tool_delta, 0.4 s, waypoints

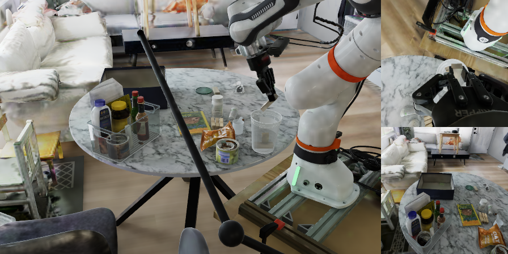R 286 531 1168, 40 90 -16, -41 2 -91, 25. Camera 751, 0 49 87, 100 1 0

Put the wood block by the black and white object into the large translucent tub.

R499504505502505494488
